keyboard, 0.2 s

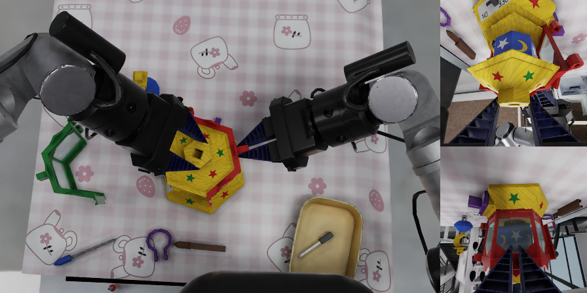R 37 855 177, -75 64 -15, 20 0 -98, 11. L -37 804 161, 57 79 -21, 33 1 94, 42. Camera 968, 0 98 21, 100 0 0

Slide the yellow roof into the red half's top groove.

R> x11 L> a2 s1 x42
